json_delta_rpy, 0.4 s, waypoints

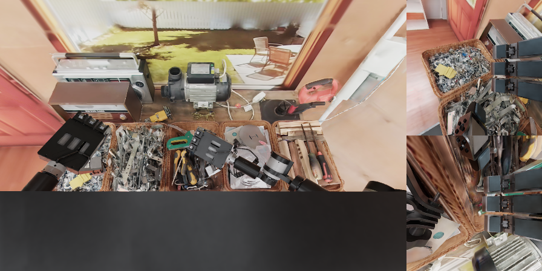R 378 -22 58, 41 -22 -89, -87 -40 -30, 17, tips -113 -70 127, -92 -90 121, -68 -108 122, -47 -128 116. L 281 348 255, -5 38 -92, 94 34 9, 41, tips -112 65 131, -107 111 130, -84 131 131, -61 150 124. Base. Head 0 63. Camera 42 0 864, 45 -1 -89, 0 -100 1

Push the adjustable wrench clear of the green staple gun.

{"right": {"position": {"x": -0.6, "y": 0.1, "z": -8.1}, "grip": 0.14, "thumb": {"thumb_x": 0.3, "thumb_y": 0.3, "thumb_z": 0.3}, "index": {"index_x": -0.4, "index_y": -0.6, "index_z": 0.3}, "middle": {"middle_x": 0.0, "middle_y": 0.1, "middle_z": 0.0}, "ring": {"ring_x": -0.5, "ring_y": -0.7, "ring_z": 0.3}}, "left": {"position": {"x": -0.1, "y": 0.1, "z": -0.2}, "grip": 0.35, "thumb": {"thumb_x": -0.5, "thumb_y": 0.2, "thumb_z": -0.2}, "index": {"index_x": 0.2, "index_y": -0.3, "index_z": 0.0}, "ring": {"ring_x": 0.2, "ring_y": -0.2, "ring_z": 0.0}}}
